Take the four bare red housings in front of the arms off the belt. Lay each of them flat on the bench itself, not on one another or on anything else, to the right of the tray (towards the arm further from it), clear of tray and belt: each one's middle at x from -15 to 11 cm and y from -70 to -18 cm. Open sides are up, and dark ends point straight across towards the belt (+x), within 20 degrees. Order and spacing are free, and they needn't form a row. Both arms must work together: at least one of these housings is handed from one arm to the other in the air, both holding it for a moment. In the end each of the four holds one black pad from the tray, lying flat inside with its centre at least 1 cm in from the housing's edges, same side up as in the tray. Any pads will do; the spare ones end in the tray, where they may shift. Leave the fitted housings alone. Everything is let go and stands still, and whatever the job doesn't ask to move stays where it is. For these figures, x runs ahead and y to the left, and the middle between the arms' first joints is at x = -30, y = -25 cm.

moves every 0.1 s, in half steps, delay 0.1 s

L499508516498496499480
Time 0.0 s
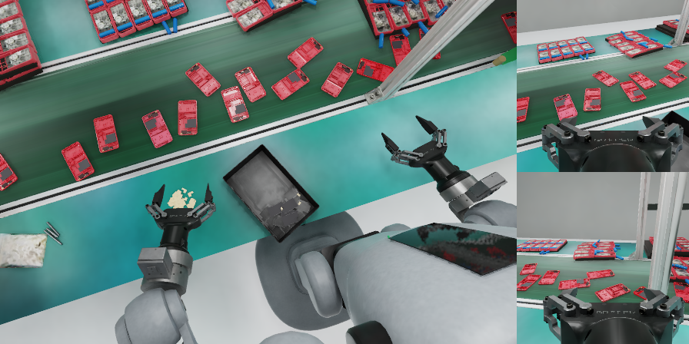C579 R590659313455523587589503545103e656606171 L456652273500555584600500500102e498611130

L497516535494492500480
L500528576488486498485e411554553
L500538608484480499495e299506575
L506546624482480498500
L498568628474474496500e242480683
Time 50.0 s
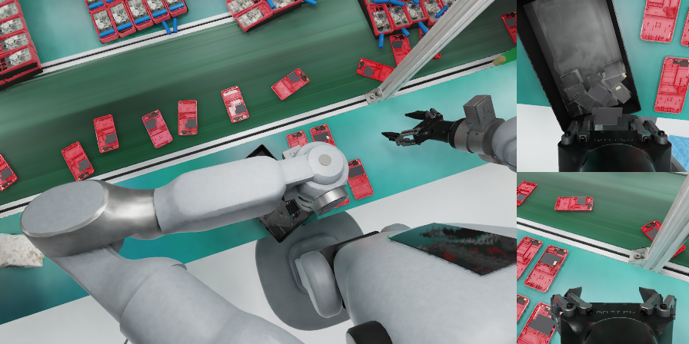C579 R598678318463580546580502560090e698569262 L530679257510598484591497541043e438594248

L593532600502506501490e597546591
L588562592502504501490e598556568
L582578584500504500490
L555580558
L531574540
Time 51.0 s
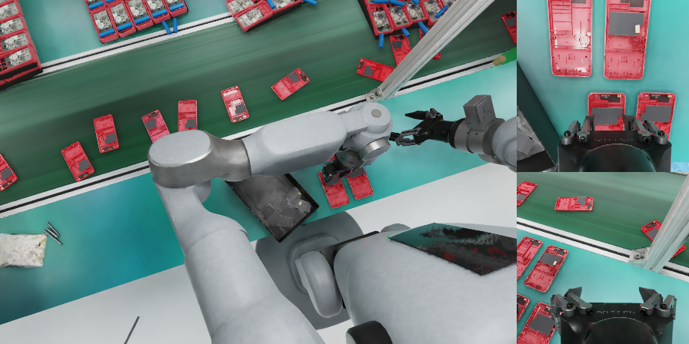C579 R598678318463580546580502560090e698569262 L556699282510598484594496535043e466609270

hold
L500502500500502500514
L500502500500502500514
L500500500500500500511
hold
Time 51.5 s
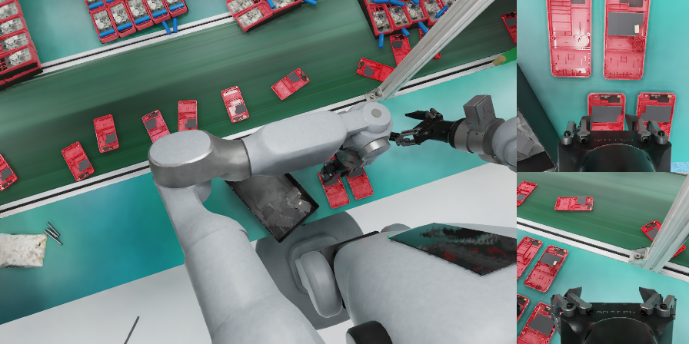C579 R598678318463580546580502560090e698569262 L556699282510598484594496535053e466609270

L498484499
L498468499
L478442484502510501500
L456424467504522501500
L430436445506534500500
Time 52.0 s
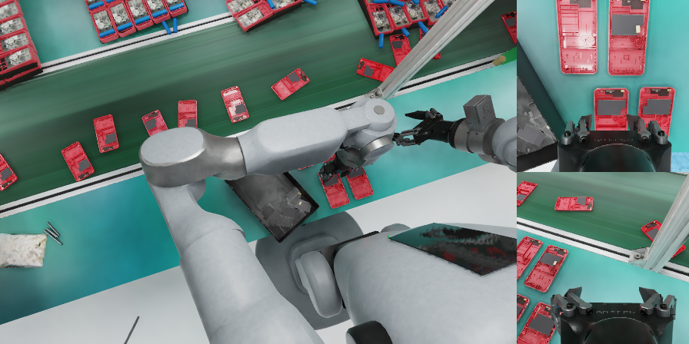C579 R598678318463580546580502560090e698569262 L552691280508598484595497531055e462605269

L412456429508542501500
L397480416508546501500
L402492413507548498500e416442436
L418526423504540499500e435452443
L432552438504534499500
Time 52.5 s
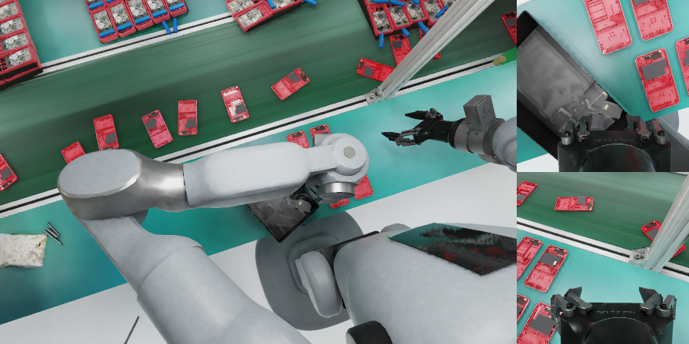C579 R598678318463580546580502560090e698569262 L529685264503599490600497494055e443594257

L463554458500518500500
L487542475497506501500
L499522496e506492515
L499508496e502484513
hold
